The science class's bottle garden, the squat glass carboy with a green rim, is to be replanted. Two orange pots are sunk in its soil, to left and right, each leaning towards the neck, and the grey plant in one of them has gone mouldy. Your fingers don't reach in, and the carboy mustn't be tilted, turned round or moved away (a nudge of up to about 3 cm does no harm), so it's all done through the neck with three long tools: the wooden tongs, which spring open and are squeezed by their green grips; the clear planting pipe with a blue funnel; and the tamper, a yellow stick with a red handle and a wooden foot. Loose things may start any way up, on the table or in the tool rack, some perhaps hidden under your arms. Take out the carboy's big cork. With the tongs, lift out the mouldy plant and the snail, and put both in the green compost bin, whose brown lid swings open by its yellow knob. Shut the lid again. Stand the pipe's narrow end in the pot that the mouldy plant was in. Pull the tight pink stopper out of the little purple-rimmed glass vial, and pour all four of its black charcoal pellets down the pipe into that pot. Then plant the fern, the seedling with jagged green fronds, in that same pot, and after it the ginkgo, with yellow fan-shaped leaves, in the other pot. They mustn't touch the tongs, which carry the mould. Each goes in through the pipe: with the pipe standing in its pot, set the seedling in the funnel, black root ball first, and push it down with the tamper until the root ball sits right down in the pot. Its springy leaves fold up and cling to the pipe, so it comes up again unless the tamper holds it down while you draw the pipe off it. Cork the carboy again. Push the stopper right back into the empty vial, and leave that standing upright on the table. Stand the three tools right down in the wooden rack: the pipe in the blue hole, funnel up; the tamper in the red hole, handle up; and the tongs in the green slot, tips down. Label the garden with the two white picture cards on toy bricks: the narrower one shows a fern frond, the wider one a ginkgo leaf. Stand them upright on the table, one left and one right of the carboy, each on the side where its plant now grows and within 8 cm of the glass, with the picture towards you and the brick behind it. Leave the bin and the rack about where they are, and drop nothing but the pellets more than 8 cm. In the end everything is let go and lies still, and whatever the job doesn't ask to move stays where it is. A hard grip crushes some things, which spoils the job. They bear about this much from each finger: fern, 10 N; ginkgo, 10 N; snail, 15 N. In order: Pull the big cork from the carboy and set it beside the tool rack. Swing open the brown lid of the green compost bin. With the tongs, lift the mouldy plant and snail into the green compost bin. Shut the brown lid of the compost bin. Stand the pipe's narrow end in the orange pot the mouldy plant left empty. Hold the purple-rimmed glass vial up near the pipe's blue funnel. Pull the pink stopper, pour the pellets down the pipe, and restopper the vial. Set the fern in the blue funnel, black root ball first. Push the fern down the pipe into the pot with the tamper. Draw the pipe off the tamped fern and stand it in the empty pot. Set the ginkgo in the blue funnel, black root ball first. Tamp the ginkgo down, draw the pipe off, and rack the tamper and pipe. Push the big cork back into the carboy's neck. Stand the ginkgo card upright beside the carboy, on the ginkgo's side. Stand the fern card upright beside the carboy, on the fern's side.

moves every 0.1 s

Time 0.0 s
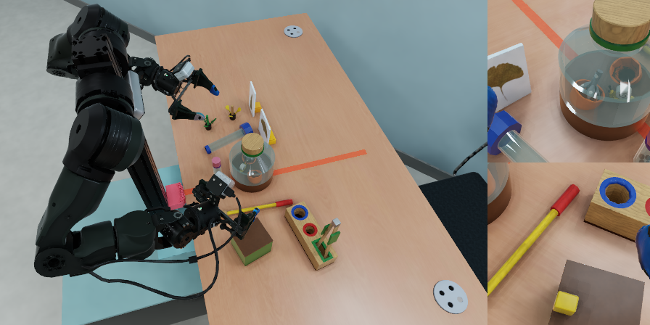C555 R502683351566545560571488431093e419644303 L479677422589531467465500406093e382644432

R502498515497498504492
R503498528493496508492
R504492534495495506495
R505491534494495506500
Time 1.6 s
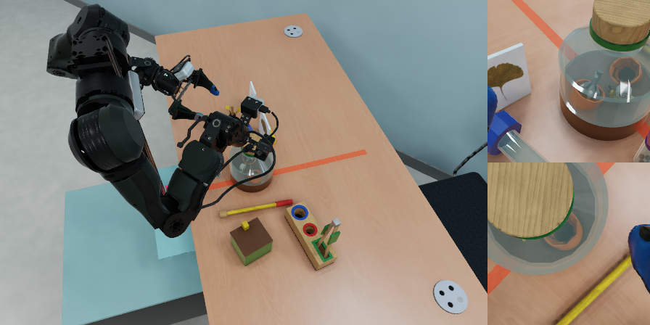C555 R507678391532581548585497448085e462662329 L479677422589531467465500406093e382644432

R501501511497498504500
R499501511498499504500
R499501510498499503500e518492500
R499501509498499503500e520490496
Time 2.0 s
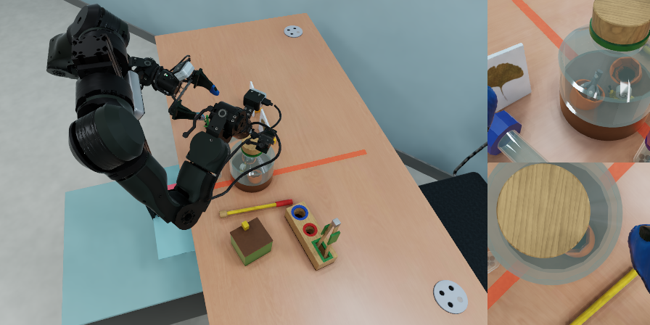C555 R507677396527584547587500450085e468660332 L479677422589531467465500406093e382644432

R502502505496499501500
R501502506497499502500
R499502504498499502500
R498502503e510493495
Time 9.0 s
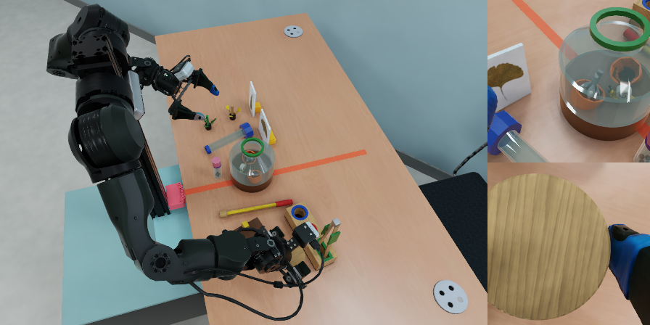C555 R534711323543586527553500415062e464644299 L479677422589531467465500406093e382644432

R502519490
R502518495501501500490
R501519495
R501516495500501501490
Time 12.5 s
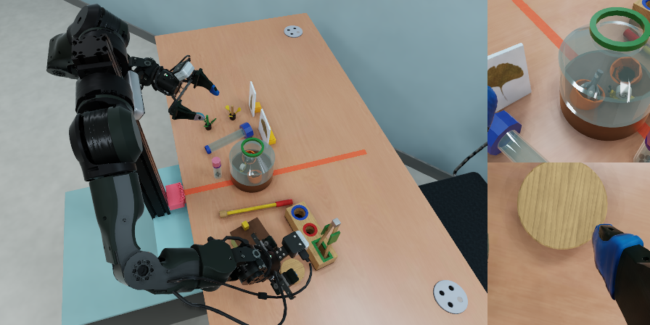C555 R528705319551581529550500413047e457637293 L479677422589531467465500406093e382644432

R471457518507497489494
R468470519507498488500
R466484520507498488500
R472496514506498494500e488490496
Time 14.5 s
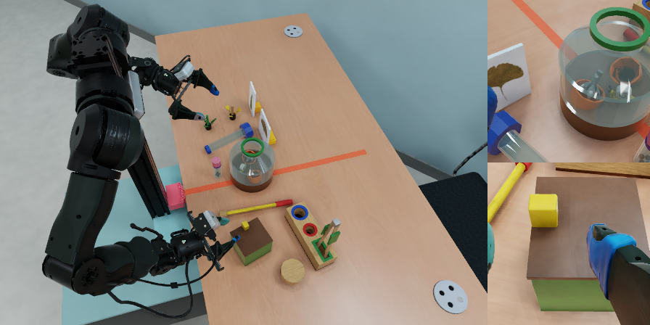C555 R496701339580534549552500415044e433639294 L479677422589531467465500406093e382644432

R497502501
R499502499
hold
hold
R507505504
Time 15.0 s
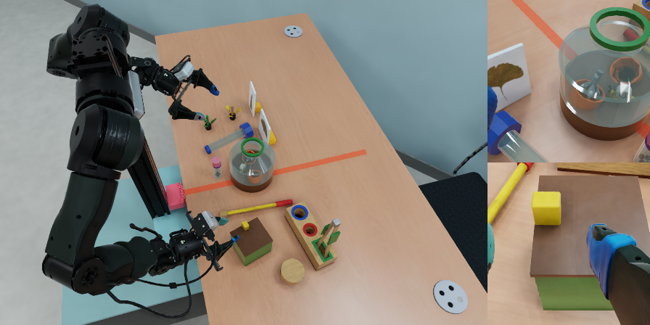C555 R496702339580534549552500415044e432640294 L479677422589531467465500406093e382644432

R514510508
R511507507
R510506506
R510508506
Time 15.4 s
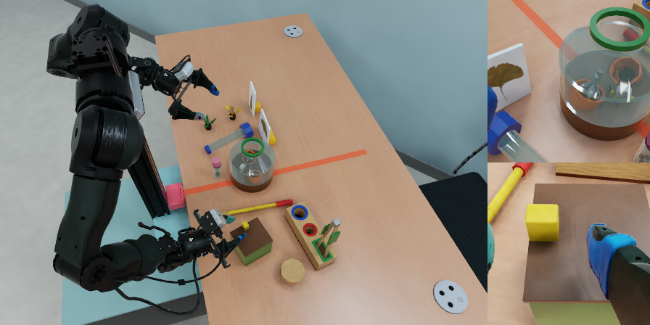C555 R500704342581533549552500415044e434644296 L479677422589531467465500406093e382644432

R511507507
R507505504
R505504504
R505505503
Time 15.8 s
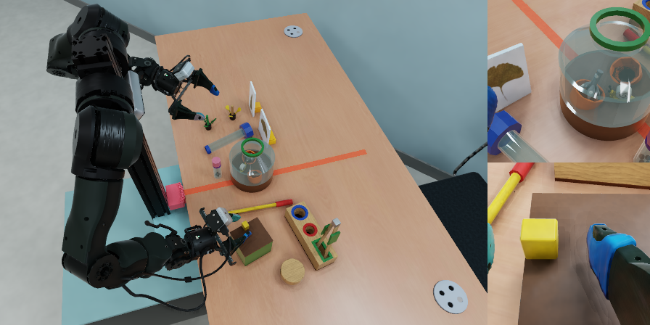C555 R503706344581533549552500415044e435647298 L479677422589531467465500406093e382644432

R505505504
R505505503
R505505504
R505505503
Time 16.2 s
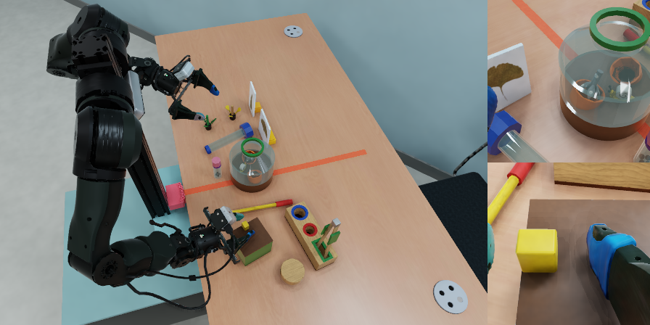C555 R506707345581533549552500415044e437649300 L479677422589531467465500406093e382644432

R503503502
R501502501500500500494
R500502501500500500494
R499501500500500500488
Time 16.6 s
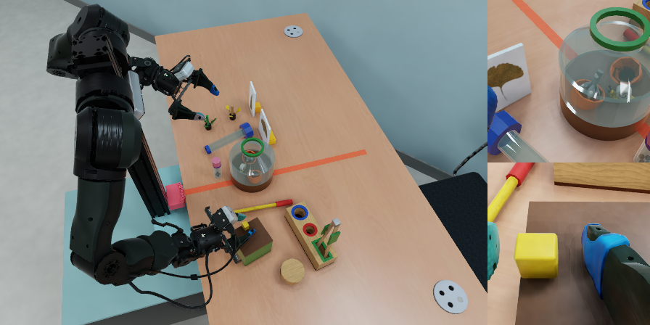C555 R506708346581533549552500414037e437650301 L479677422589531467465500406093e382644432

R499501500500500500488
R499501500500500500488
R500501500500500500488
R500501500500500500488
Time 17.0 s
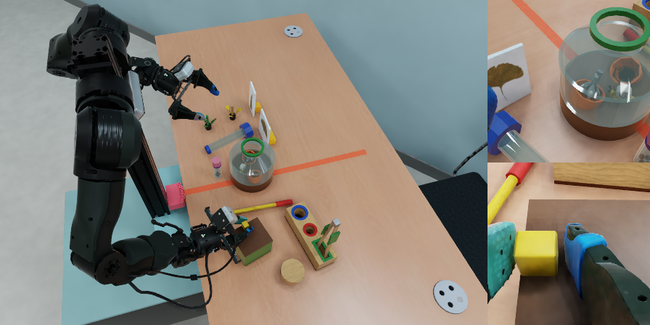C555 R506708346581533549552500414020e437650301 L479677422589531467465500406093e382644432

R500500500500500500488
R500500500500500500490
R500500500500500500494
R500500500500500500494
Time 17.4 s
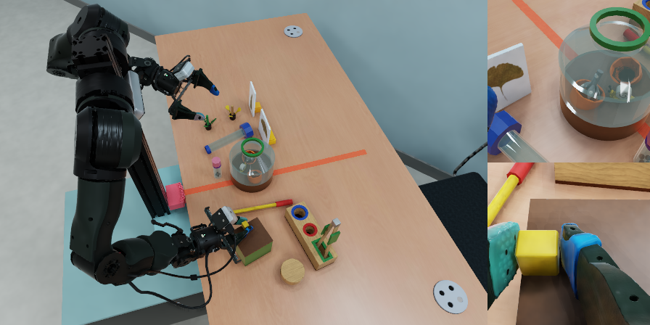C555 R506708346581533549552500415018e437650301 L479677422589531467465500406093e382644432

R500500500500500500494
R500500500500500500504
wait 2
R501495499506500504500
R502491497513500508500
R502488497516499510500
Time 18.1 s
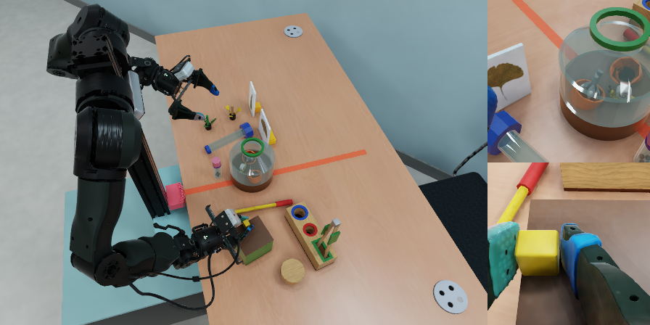C555 R507706346578532553552514416018e438648299 L479677422589531467465500406093e382644432

R502488495515500509500
R502489495514500509500
R503489494514499509500
R503489494515499509500
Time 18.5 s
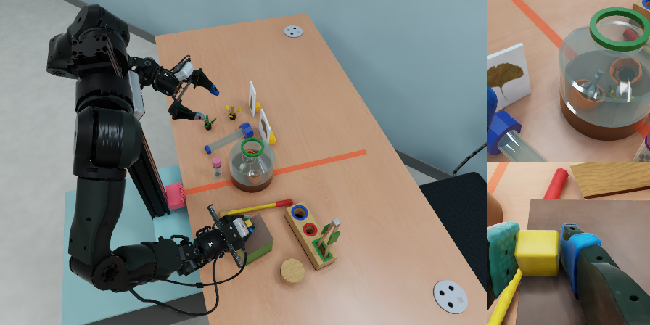C555 R508702345574530560548539422018e439645297 L479677422589531467465500406093e382644432

R503490493515499509500
R502494495508500505500
R502497497
R502498498500500500529
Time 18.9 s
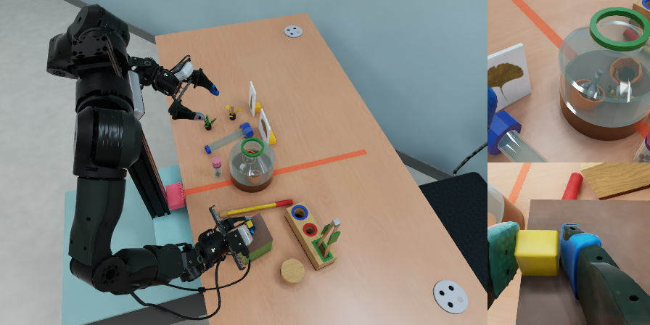C555 R508700344572528564546550427018e440644296 L479677422589531467465500406093e382644432

R501499498500500500529
R501499498500500500519
R501499499
hold
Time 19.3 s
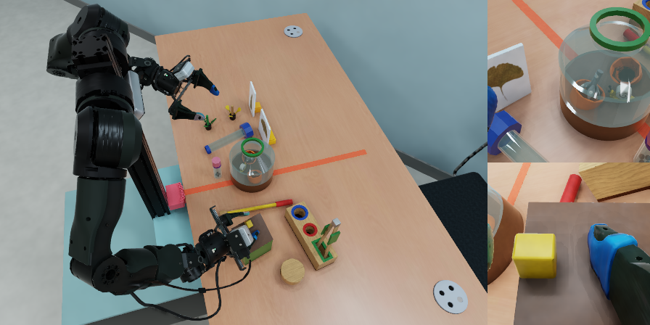C555 R508700343572528564546550427045e440644295 L479677422589531467465500406093e382644432

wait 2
R500500499492500495500
R500501499485500491500
R500500501484500489500
R500500502484500490500
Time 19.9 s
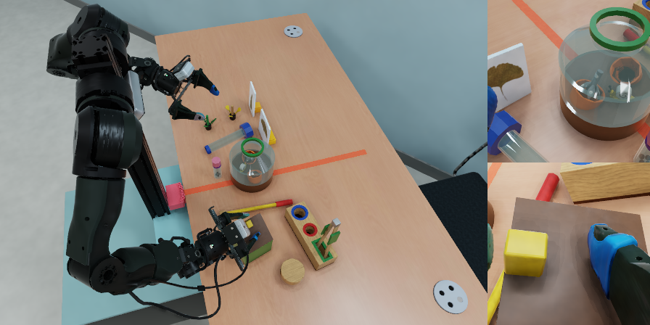C555 R509700342575532558550528418045e439644295 L479677422589531467465500406093e382644432

R499500502484500490500
R498500503484500490500
R498501503484500490500
R498502503484500490500
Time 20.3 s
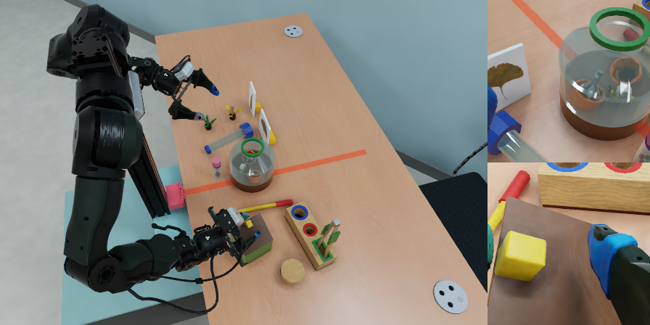C555 R509700342580533550553500415045e438644296 L479677422589531467465500406093e382644432

R498502502484500490500
R498503501483501490500
R499502501483501490500
R499502501484500490500
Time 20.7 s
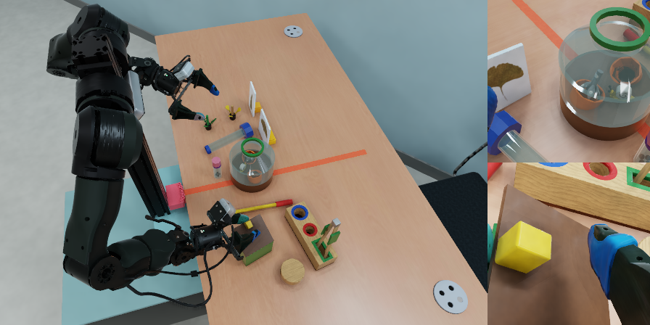C555 R508701341585532541550471418045e437645297 L479677422589531467465500406093e382644432

R499501502484500490500
R500501503484500490500e493509509
R500501502491500494500e492507508
R501500498497502497500
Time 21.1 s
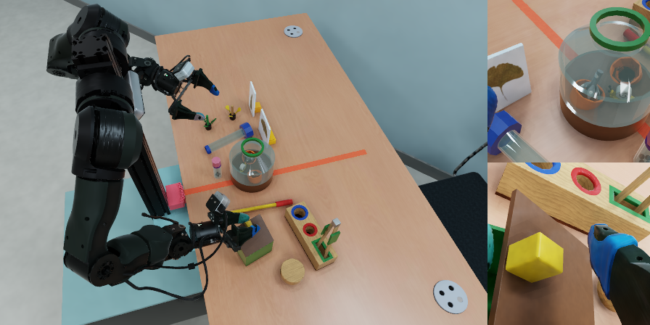C555 R509701343589528536546452425045e435648299 L479677422589531467465500406093e382644432

R501500496
hold
R505494491503500503500
R510487482507500505500
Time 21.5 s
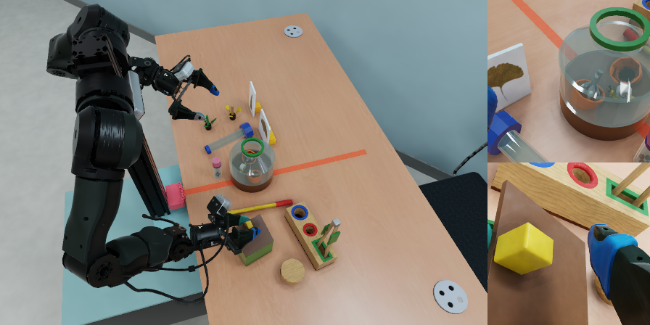C555 R510700340588530537547456424045e435646298 L479677422589531467465500406093e382644432

R516484476511500506500e502485487
R515488477513500507500e502488491
R510493483509500505500
R508498485508500505500
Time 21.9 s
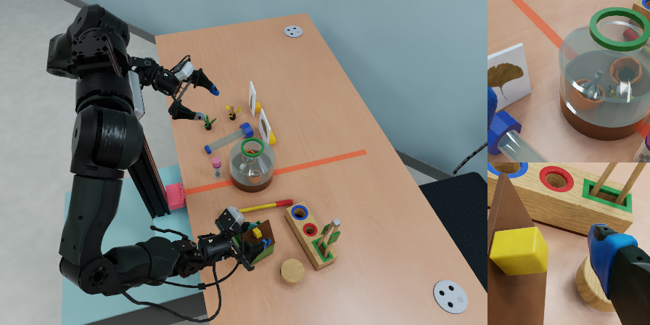C555 R515696333585532542551473418045e437642294 L479677422589531467465500406093e382644432

R507501487510501506500
R508501486509501506500
R505501491505501503500
R506499492504500502500
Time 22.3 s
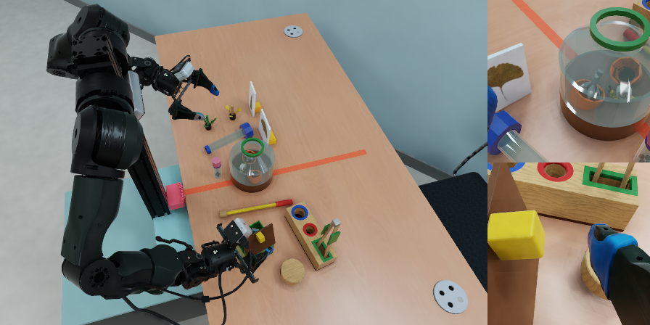C555 R516697329582534546553486416045e438641293 L479677422589531467465500406093e382644432

R505500493506500503500
R506500491506501503500
R506500492505501503500
R506500492505500503500
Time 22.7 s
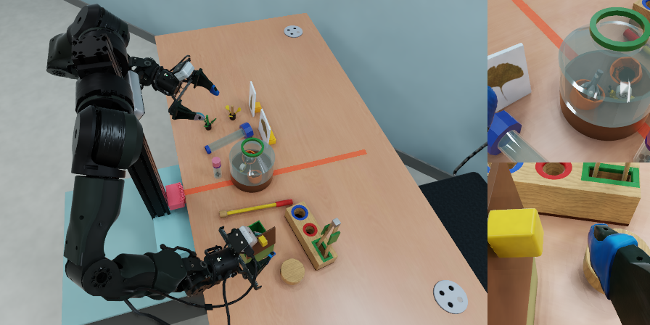C555 R517697327581534548553495415045e440640293 L479677422589531467465500406093e382644432

R506499493504500502500
R504499495
R502499498
R502499499
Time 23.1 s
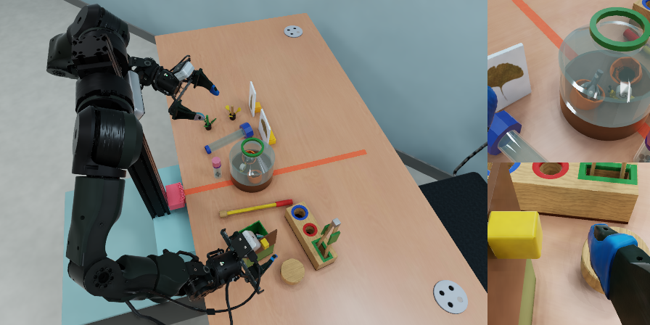C555 R518697326580534550553500415045e440639292 L479677422589531467465500406093e382644432

R502499499
R502499499
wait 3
R495480496
R490460493
R492467498
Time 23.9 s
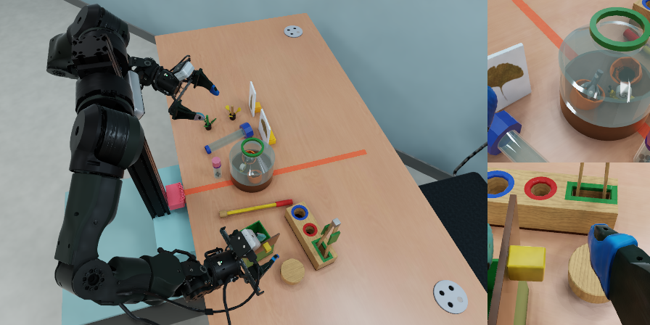C555 R518687323581532549552499415045e440633289 L479677422589531467465500406093e382644432

R494486504
R499497504500500502500
R503498502
R517497505499502503510
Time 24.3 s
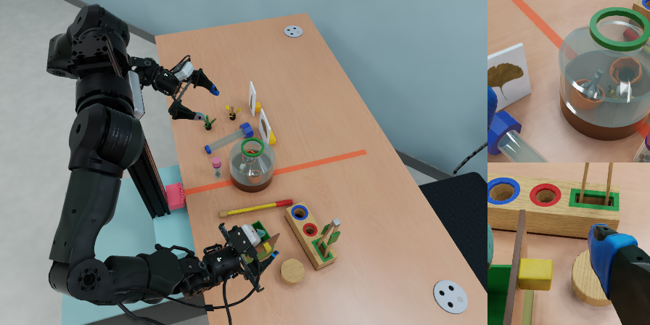C555 R519685323580535548551500414047e441630288 L479677422589531467465500406093e382644432

R529498507498503505510
R527495510498501503506
R527497509498501503500
R531500508497503505500
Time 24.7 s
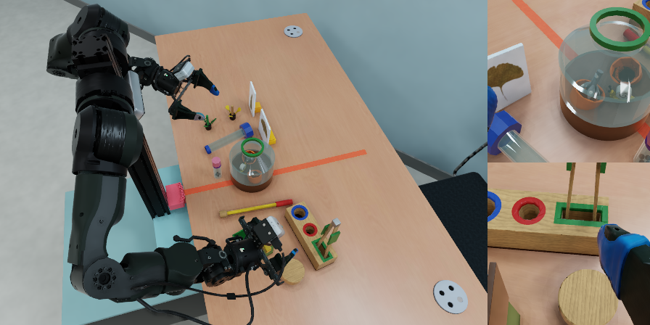C555 R530684326580542544549499413055e446633289 L479677422589531467465500406093e382644432

R534497508498504504500
R522498507499502502500
R517500506499501502500
R515503504499502504500
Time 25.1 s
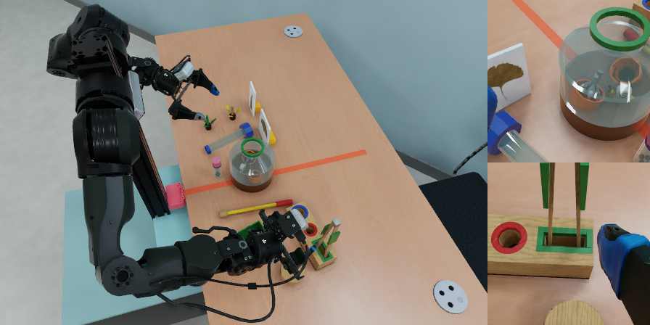C555 R539683327580545540545499411055e451637291 L479677422589531467465500406093e382644432

R516501505499502503500
R513501504
R510502504500501502500
R507503503
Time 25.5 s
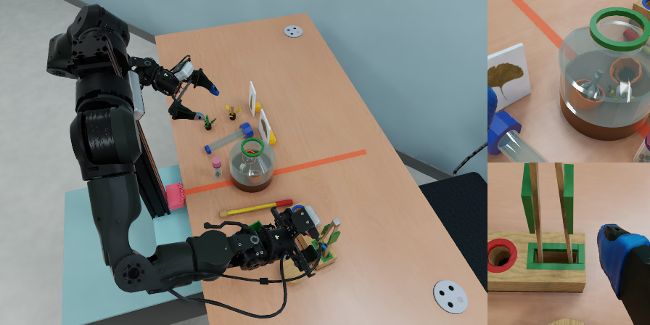C555 R545682328580548537543499409055e456640294 L479677422589531467465500406093e382644432

R506503504499500502500
R505503504
R505503504499500502500
R505503504
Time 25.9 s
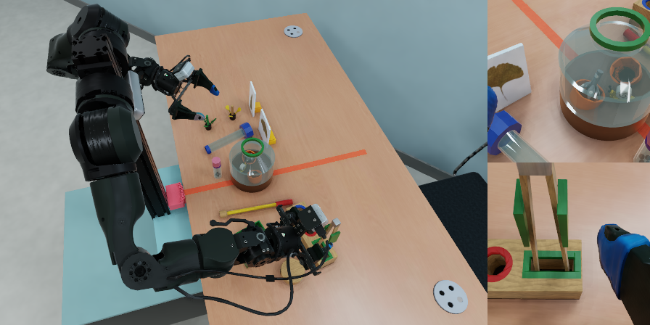C555 R548682328579549536542499409055e458641295 L479677422589531467465500406093e382644432

R503503504
R500503503
R498504502
R497504502
R497504503
R497504503
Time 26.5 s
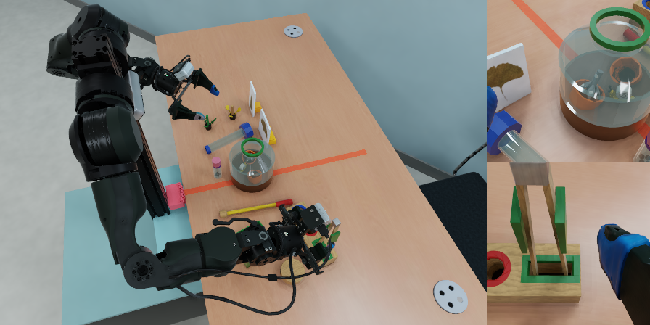C555 R549682329579549536542499409055e459642296 L479677422589531467465500406093e382644432

R498503502
R499502501
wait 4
R505508503
R510516505
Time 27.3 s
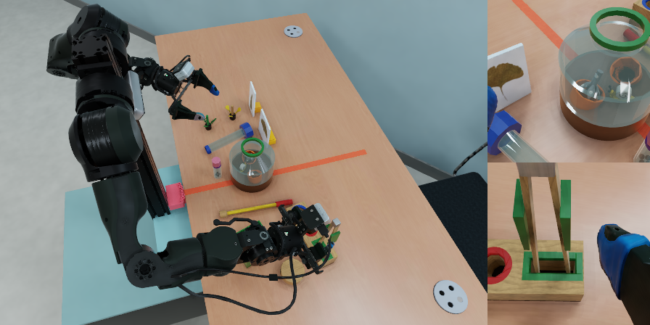C555 R549685330578551536543499410055e460643297 L479677422589531467465500406093e382644432

R507512503
R508509501
R509509501
R509511503501500499500
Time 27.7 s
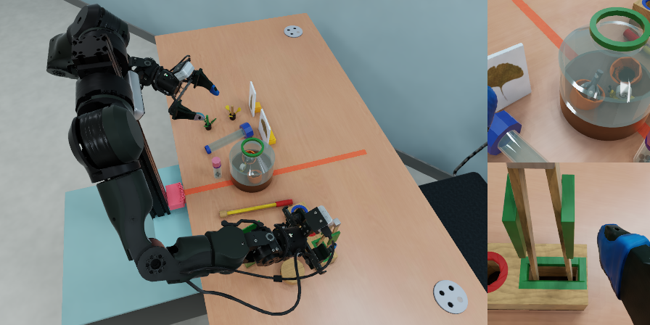C555 R552690331578550536543499410055e462646301 L479677422589531467465500406093e382644432

R506506501
R506505500
R506504500
R505506501
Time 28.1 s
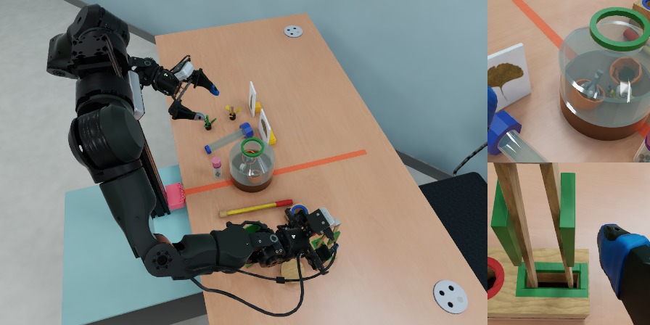C555 R554692332578550537543499410055e464648303 L479677422589531467465500406093e382644432

R505505501
R505505501
R505505501501500499500
R504503500
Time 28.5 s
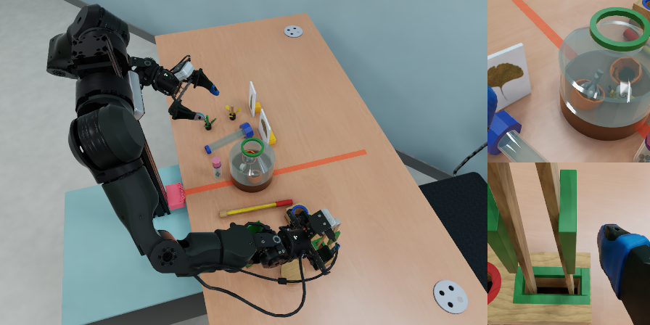C555 R555695332579550537543500410055e466649305 L479677422589531467465500406093e382644432

R502501499501501500472
R502498499500501500472
R502498499500501500483
R502498499
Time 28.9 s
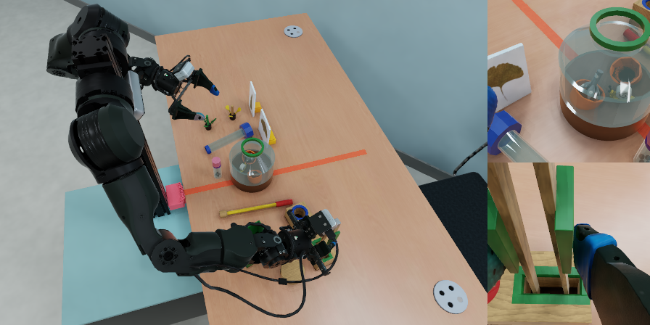C555 R555695332578550537543500410029e466649305 L479677422589531467465500406093e382644432

R501498499
R501498500
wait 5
R500490500
R500481500
R501473499
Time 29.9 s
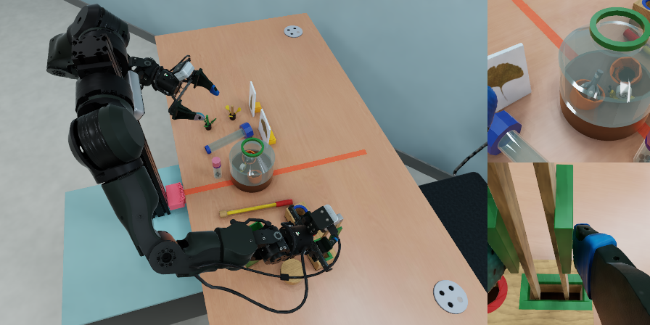C555 R556690333579550537543500410029e466648304 L479677422589531467465500406093e382644432

R501474498
R499471500
R499466501
R498473504500498499500
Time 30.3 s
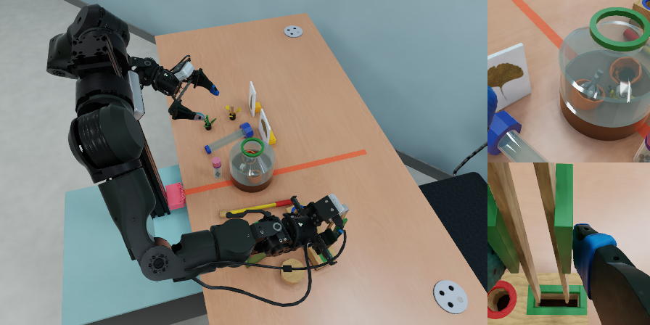C555 R556680333579550537542500409029e465644300 L479677422589531467465500406093e382644432

R496482508500497500500
R490488518500495503500
R487485527500494504500
R487483531500493503500
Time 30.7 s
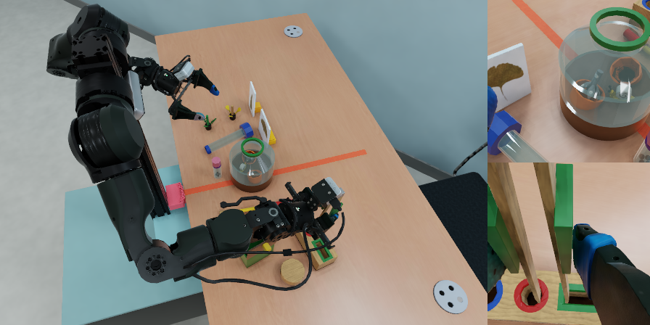C555 R551674341574553542548502412029e465643299 L479677422589531467465500406093e382644432

R487483532500492503500
R487481532501492503500
R486482532501492504500
R491488522500495502500
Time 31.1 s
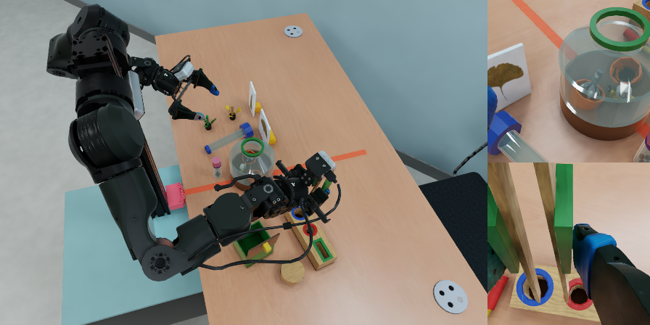C555 R547667352567557549556505417029e467642300 L479677422589531467465500406093e382644432

R491488523500495502500
R488488528500493504500
R486484535501491503500
R492489523501495501500
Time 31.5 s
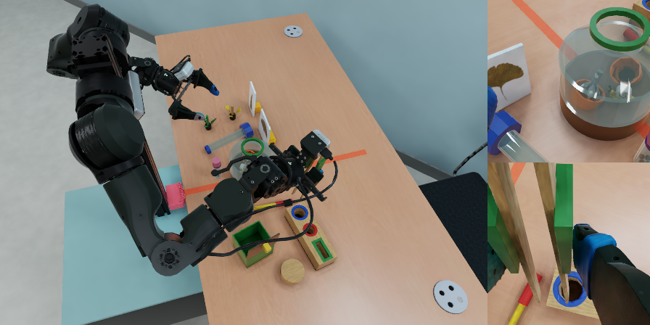C555 R543663361560560553562507422029e470642302 L479677422589531467465500406093e382644432

R490491524501495502500
R487492528500493505500
R484487537501491504500
R491491524501494502500e509506514
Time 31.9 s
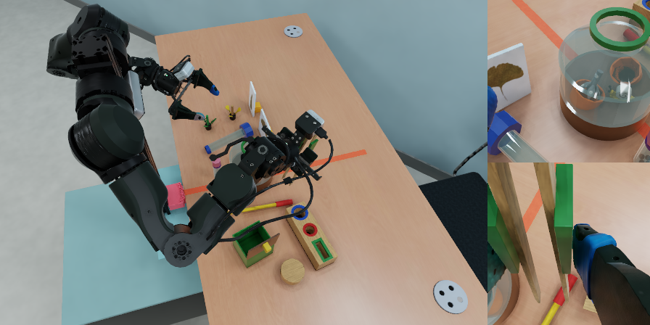C555 R538659372552562559568511428029e475644307 L479677422589531467465500406093e382644432

R490493524501494502500e509506515
R488494528500494504500
R486492535500492504500
R490494524500494502500
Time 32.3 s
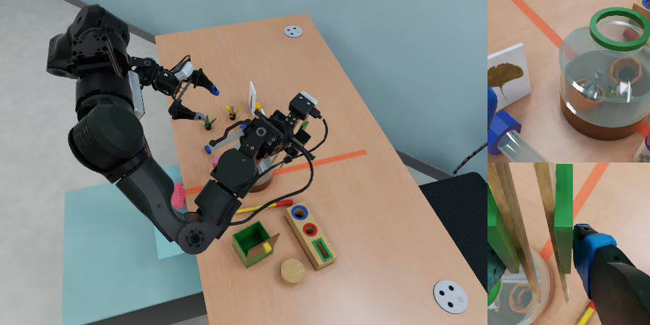C555 R533657382544564563573515433029e479645313 L479677422589531467465500406093e382644432

R490495523501494502500
R488496528500494504500
R485495535500492505500
R491497523500495503500
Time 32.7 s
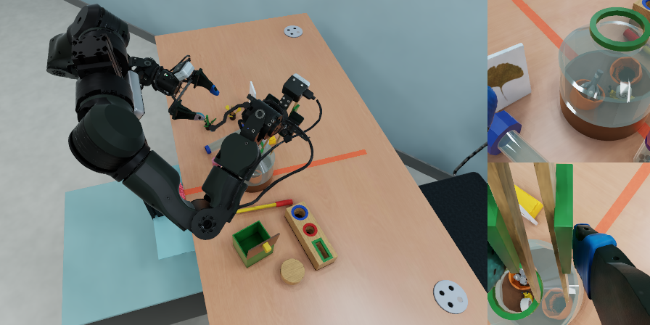C555 R528655394535566567579519441029e483646320 L479677422589531467465500406093e382644432

R493499518500496502500
R492500517500496503500
R491499519500495503500
R495499515499497502500
